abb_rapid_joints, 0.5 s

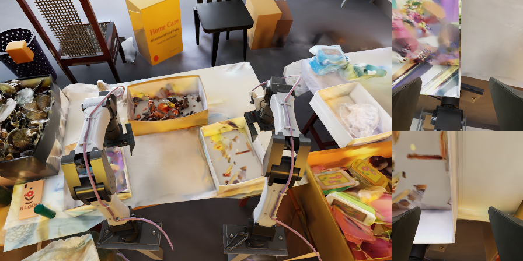R joints -7 112 102 -75 -5 -23, 359 -271 130, 10 7 -99, 29 -96 -3, 87. L joints 12 96 84 -79 -5 -9, 256 293 141, -2 9 -100, 35 -93 -9, 87. Camera -152 -32 934, 55 3 -83, 4 -100 -1
T_ROB_R: MoveAbsJ [-6.6,111.9,102.2,-74.7,-4.6,-23.2], vmax, fine, tool0;
T_ROB_R: g_MoveTo 86.6;
T_ROB_L: MoveAbsJ [11.9,96.2,84.2,-78.5,-5.3,-9.0], vmax, fine, tool0;
T_ROB_L: g_MoveTo 86.6;

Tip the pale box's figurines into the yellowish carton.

T_ROB_R: MoveAbsJ [-6.7,111.0,103.4,-75.1,-4.8,-23.0], vmax, fine, tool0;
T_ROB_R: g_MoveTo 87.0;
